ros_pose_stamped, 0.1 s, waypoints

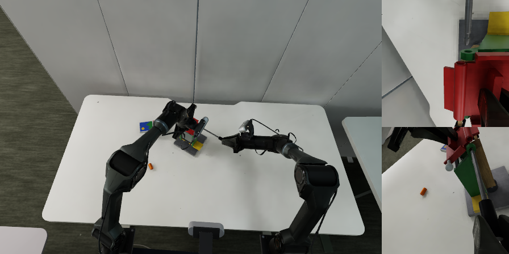R 393 -105 181, 24 87 -44, 75 -45 -48, 14. L 454 62 196, 34 -19 -92, -79 47 -39, 7. Camera -80 48 1042, 53 0 -85, 4 -100 3
right_pose: {position: {x: 0.3927, y: -0.1050, z: 0.1812}, orientation: {x: -0.791, y: -0.306, z: -0.315, w: 0.426}}
right_gripper: {position: 0.0145}
left_pose: {position: {x: 0.4541, y: 0.0621, z: 0.1955}, orientation: {x: -0.484, y: 0.852, z: -0.172, w: 0.103}}
left_gripper: {position: 0.0067}

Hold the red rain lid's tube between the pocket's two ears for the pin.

right_pose: {position: {x: 0.3924, y: -0.1033, z: 0.1800}, orientation: {x: -0.791, y: -0.308, z: -0.318, w: 0.422}}
right_gripper: {position: 0.0000}
left_pose: {position: {x: 0.4530, y: 0.0650, z: 0.1815}, orientation: {x: -0.484, y: 0.853, z: -0.165, w: 0.099}}
left_gripper: {position: 0.0000}
